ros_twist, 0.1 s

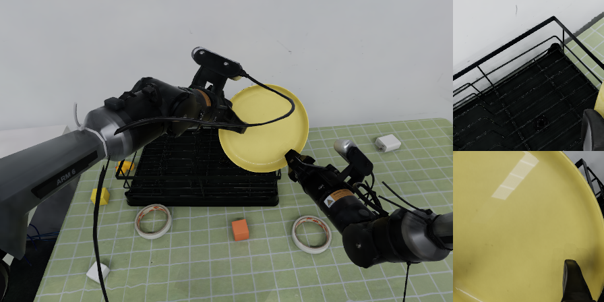R 404 -90 209, 93 30 -22, 3 -65 -76, 34. L 467 53 298, 70 -31 -64, -55 -81 -21, 4. Camera 25 38 651, 68 3 -73, -2 -100 -6

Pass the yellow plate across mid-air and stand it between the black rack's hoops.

right_twist: {linear: {x: -0.083, y: -0.091, z: 0.035}, angular: {x: -0.10, y: 0.20, z: -0.07}}
right_gripper: {position: 0.034}
left_twist: {linear: {x: 0.004, y: 0.028, z: 0.019}, angular: {x: 0.05, y: -0.11, z: -0.01}}
left_gripper: {position: 0.000}
